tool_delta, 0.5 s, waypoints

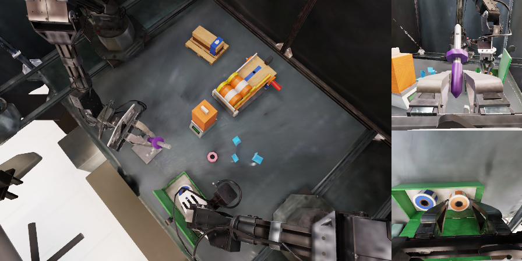R 4 772 -37, 0 100 0, 61 0 -79, 48. L -135 677 175, 88 -10 -47, -47 0 -88, 14. Camera 793, -1 96 29, 100 1 0

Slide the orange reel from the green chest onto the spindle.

R506486414508505480457 L500500500500500500486
